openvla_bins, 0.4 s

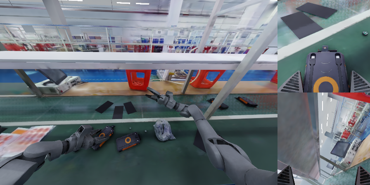R 73 -4 675, -88 -43 22, -1 47 88, 119. L -270 320 601, 39 22 89, 84 31 -44, 91. Base. Camera 639, 2 -83 -56

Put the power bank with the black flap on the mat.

128 128 128 128 128 128 255 128 125 129 131 128 128 255 128 128 128
